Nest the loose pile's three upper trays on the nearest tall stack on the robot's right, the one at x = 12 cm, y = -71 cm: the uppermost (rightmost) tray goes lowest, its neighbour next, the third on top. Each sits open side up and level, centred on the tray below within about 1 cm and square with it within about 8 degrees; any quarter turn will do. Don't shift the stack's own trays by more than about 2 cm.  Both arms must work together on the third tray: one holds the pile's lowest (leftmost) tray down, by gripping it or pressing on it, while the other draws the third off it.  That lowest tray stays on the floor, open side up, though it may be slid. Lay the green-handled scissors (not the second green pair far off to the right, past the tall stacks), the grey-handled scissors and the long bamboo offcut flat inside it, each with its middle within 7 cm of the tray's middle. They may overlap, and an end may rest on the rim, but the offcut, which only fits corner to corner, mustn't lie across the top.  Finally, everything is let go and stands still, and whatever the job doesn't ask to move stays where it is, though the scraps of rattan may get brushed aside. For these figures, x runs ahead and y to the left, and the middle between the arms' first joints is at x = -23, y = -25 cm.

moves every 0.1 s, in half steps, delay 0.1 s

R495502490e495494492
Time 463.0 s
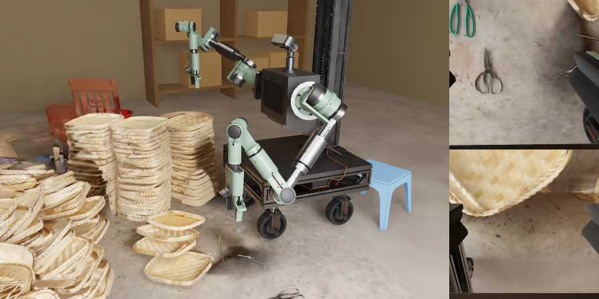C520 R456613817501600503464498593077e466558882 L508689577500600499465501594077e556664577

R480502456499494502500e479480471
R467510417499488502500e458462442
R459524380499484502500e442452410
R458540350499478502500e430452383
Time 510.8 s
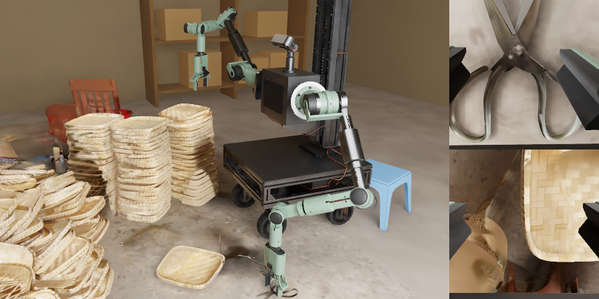C520 R463615816496599511439507421074e492524878 L548772574500600500445500583061e617656556

L496504499
L496504499
L498504499
L498504499
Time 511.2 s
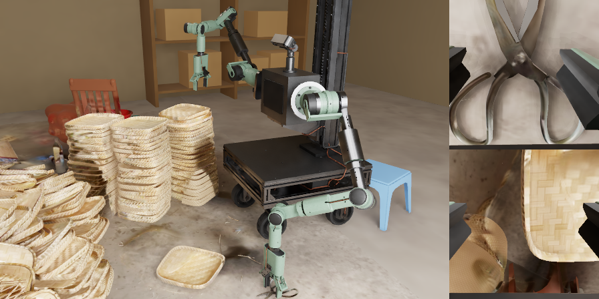C520 R463615816496599511439507421074e492524878 L547772573500600500445500583062e617657556

L498504499
L498504499
L498504499
L498504499
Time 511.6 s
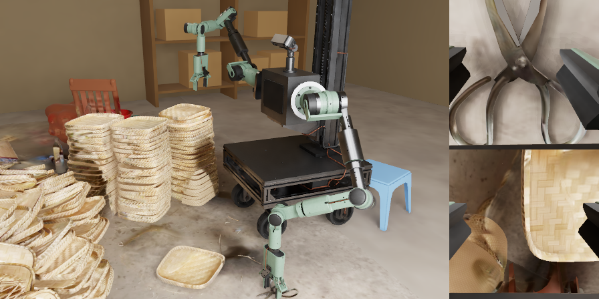C520 R463615816496599511439507421074e492524878 L547773572500600500445500583062e616657556

L498504499
L498504499
L496504499
L498506499
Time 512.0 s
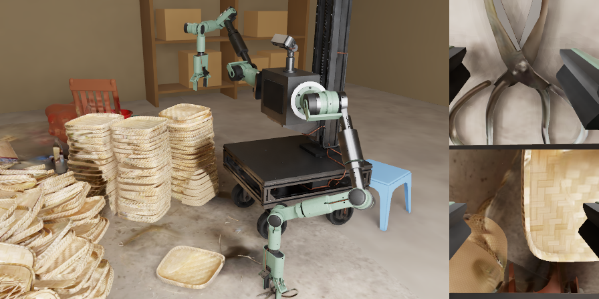C520 R463615816496599511439507421074e492524878 L547774572500600500445500583062e616657556

L498506499
hold
hold
L499502502
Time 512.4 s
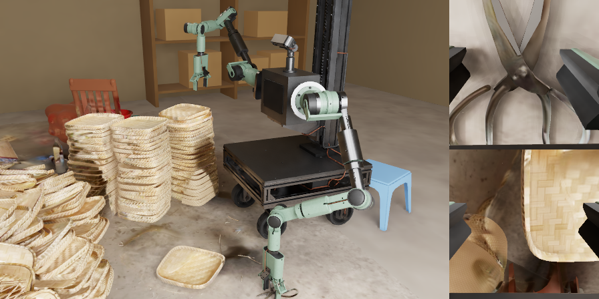C520 R463615816496599511439507421074e492524878 L546775572500600500445500583062e615658557

hold
L500504500
hold
hold
L500502500
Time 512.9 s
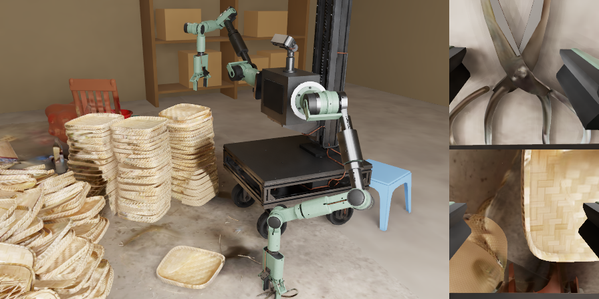C520 R463615816496599511439507421074e492524878 L546775572500600500445500583062e615658557

L499504502
hold
L500500500
hold
L500500500
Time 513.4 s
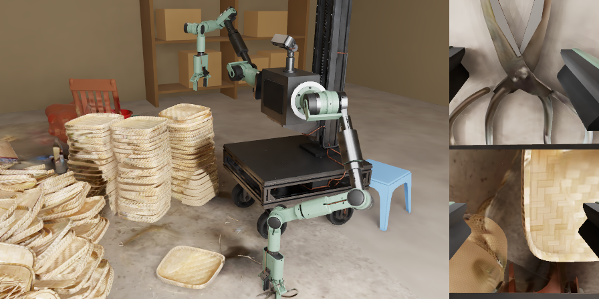C520 R463615816496599511439507421074e492524878 L546776572500600500445500584063e615658557

hold
L500490500
L500480500
L503486499
L503498497
hold
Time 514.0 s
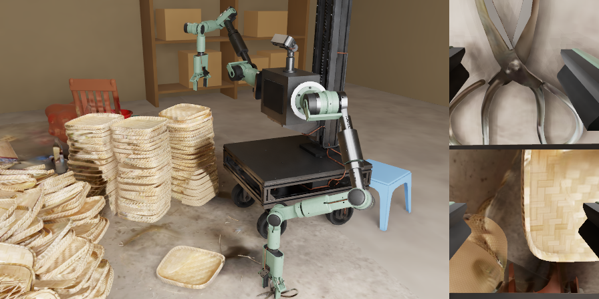C520 R463615816496599511439507421074e492524878 L546773573500600501446499584063e616657556

hold
hold
L500500500500500500460
L500500500500500500460
L500500500500500500460
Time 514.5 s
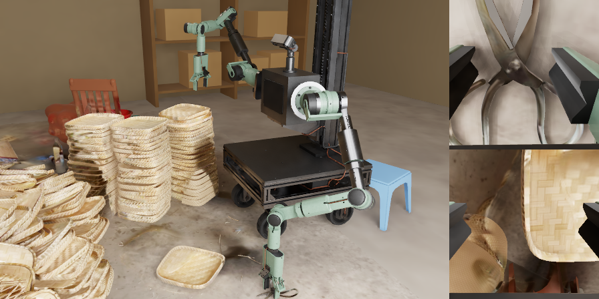C520 R463615816496599511439507421074e492524878 L546773573499600501445499584034e616657556

L500500500500500500466
L500500500500500500472
L500500500500500500472
L500500500500500500472
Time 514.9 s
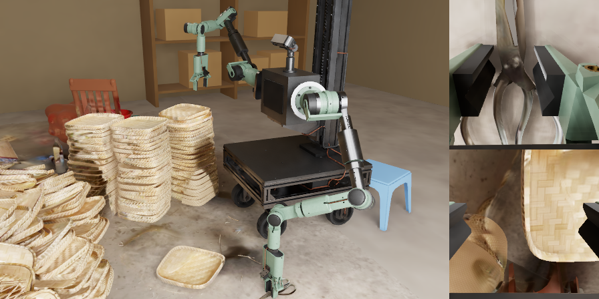C520 R463615816496599511439507421074e492524878 L546773573500600501445499584029e616657556

L497488501
L495476502
L482462508499506502490
L470450512499512504490
L460450515498514506490
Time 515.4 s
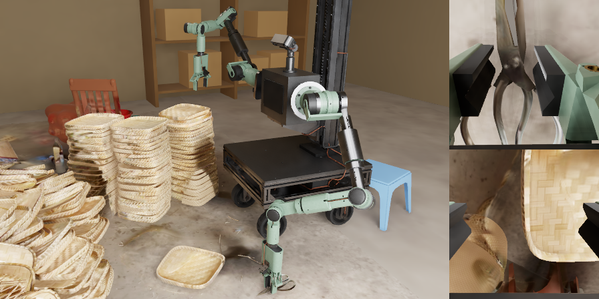C520 R463615816496599511439507421074e492524878 L543766575498600500449499586029e614656554

L457454518498514506490
L454456519500512504490
L453458519500510504490
L451460522499506504490
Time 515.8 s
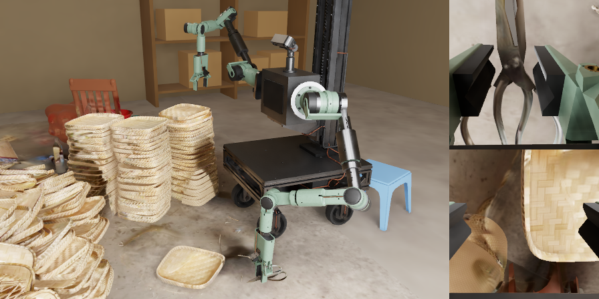C520 R463615816496599511439507421074e492524878 L535757578495600500456498590029e610655553

L449460524
L470476512
L490492503
hold
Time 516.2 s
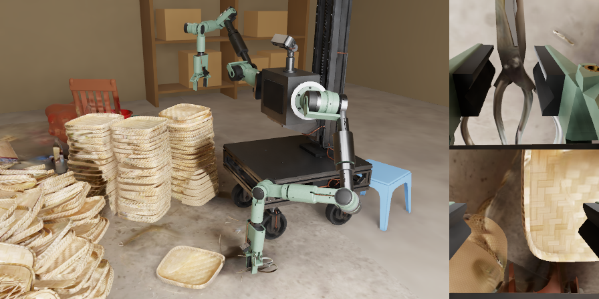C520 R463615816496599511439507421074e492524878 L526750581493600499458498591029e603656553

hold
L495504502e492504504
L474514507e475512510
L447524517503498499490e449522522
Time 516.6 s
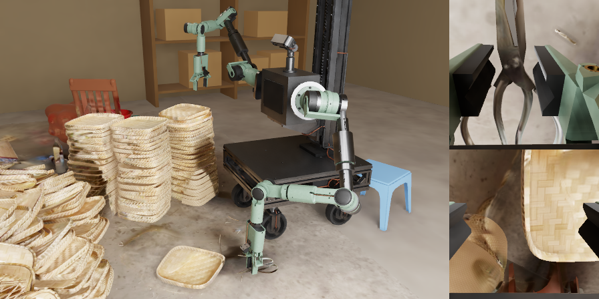C520 R463615816496599511439507421074e492524878 L526751581494600499458498591029e601657554

L422532527e428530533
L399534535504498501490e409532545
L381530545e391528553
L370524556504498500490e375520562
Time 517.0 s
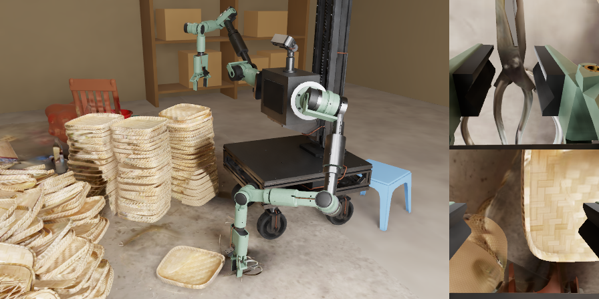C520 R463615816496599511439507421074e492524878 L508759587495600501456497590029e585662561

L361512566e365510571
L359500569e365496578
L362486573499502502490e368482581
L370474569497504501490e376472580
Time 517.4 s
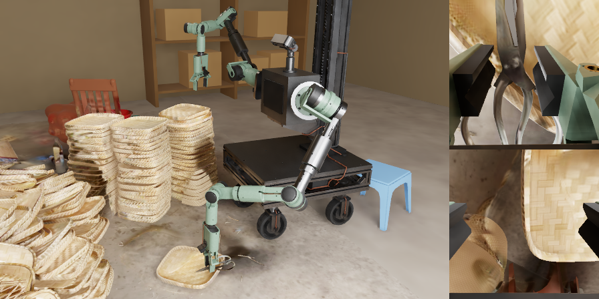C520 R463615816496599511439507421074e492524878 L480761600495600503455496589029e557663576

L383466563497504501490e390462579
L399462559497504503490e408460570
L418462549e429462559
L441468533497502501490e449470545
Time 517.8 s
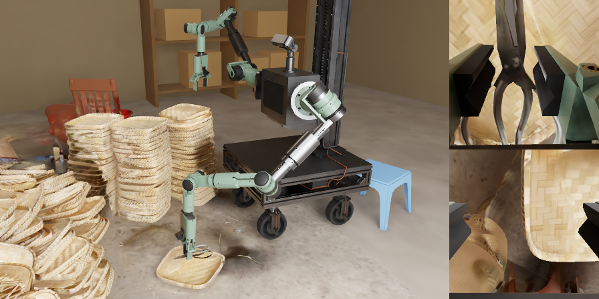C520 R463615816496599511439507421074e492524878 L457755613495600501457497590029e536656592

L465480519e471482526
L486492510e491494507
hold
hold
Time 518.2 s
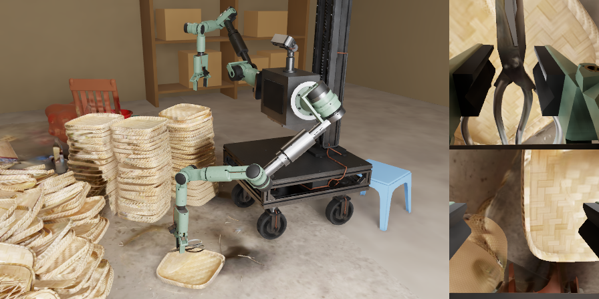C520 R463615816496599511439507421074e492524878 L451752617494600500458498591029e529652598

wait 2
L498510499e501502503
L497538503e497504520
L498564506e494506540
L500574504e492504550
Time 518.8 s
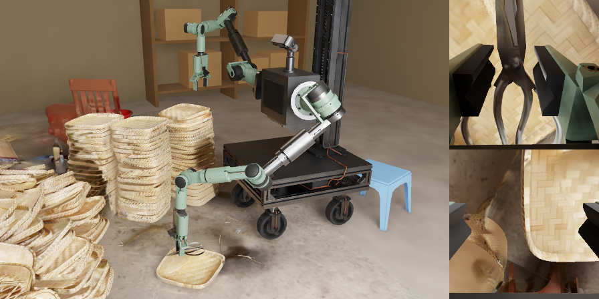C520 R463615816496599511439507421074e492524878 L450759617494600500458498591029e528653602

L504566501e492502546
L503542499e495502530
L502516501e501504509
Le506504496
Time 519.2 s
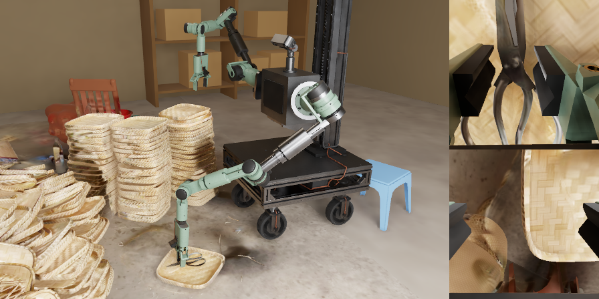C520 R463615816496599511439507421074e492524878 L451769617494600499458498591029e526653610

hold
hold
hold
L500498500499500502540
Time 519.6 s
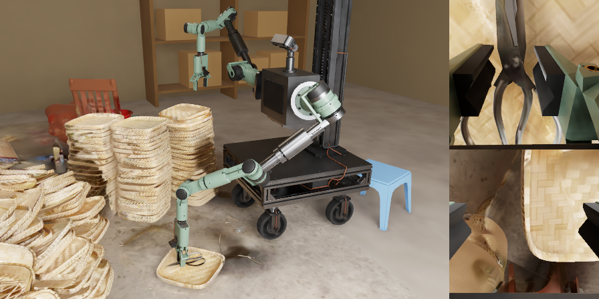C520 R463615816496599511439507421074e492524878 L451769617494600500459498591029e526653610

L500498500499500502540
L500498500500502500540
L501496498500500500524
L501480498500500500508
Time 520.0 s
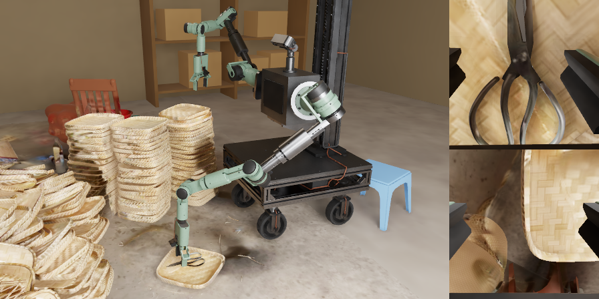C520 R463615816496599511439507421074e492524878 L451768618494600500459497591073e527653608

L505466493
L515450476501508498500
L525440460499514497500
L536436443499514497500
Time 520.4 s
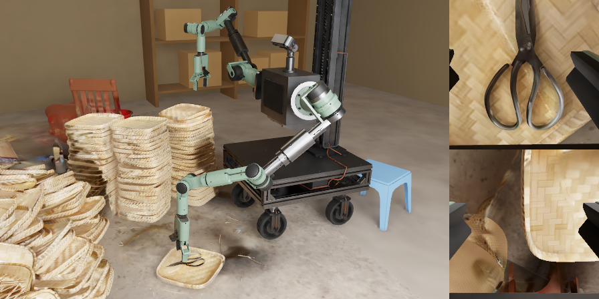C520 R463615816496599511439507421074e492524878 L453758614495600501464498593074e531653597

L547438432500514496500
L544450433499508497500
L536462443498504499500
L520480469
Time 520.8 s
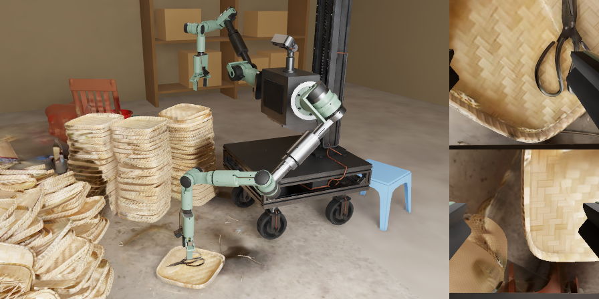C520 R463615816496599511439507421074e492524878 L462747601497600500472499596074e537653583

L506494489
hold
hold
hold
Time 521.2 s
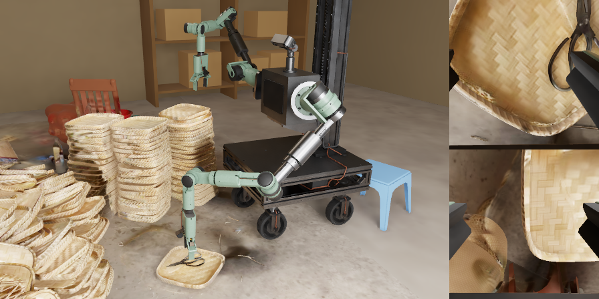C520 R463615816496599511439507421074e492524878 L462746599497600500471499596074e539653580

L503502491e508504495
L511514466502502501500e521512489
L523526432504504501500e539522480
L540538398504502501500e557528472
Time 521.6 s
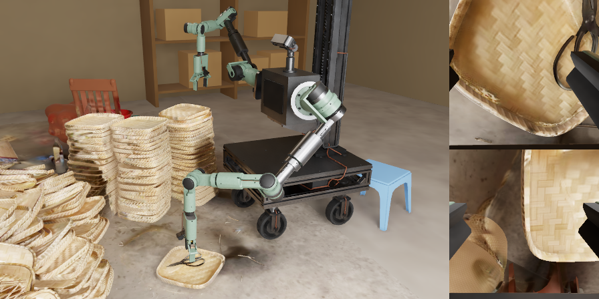C520 R463615816496599511439507421074e492524878 L465749593497600502474497597074e544656578

L559550375502502501500e569530470
L581558357500502500500e578532469
L601560348498504499500e583530471
L616558349499504497500e583526473
